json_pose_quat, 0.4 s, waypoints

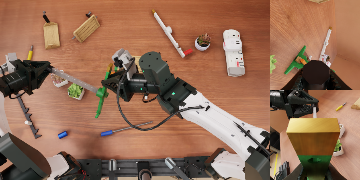R 259 105 228, 20 90 -38, 76 -38 -52, 20. L 327 310 192, 61 -58 -53, 47 -28 84, 24. Camera 27 19 880, 30 0 -95, -3 -100 -1
{"right": {"position": [0.259, 0.105, 0.228], "rotation": [0.462, -0.771, -0.307, -0.312], "gripper": 0.020}, "left": {"position": [0.327, 0.310, 0.192], "rotation": [0.454, 0.783, 0.393, 0.164], "gripper": 0.024}}

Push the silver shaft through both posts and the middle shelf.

{"right": {"position": [0.264, 0.115, 0.229], "rotation": [0.466, -0.770, -0.308, -0.309], "gripper": 0.000}, "left": {"rotation": [0.451, 0.783, 0.393, 0.170], "gripper": 0.000}}
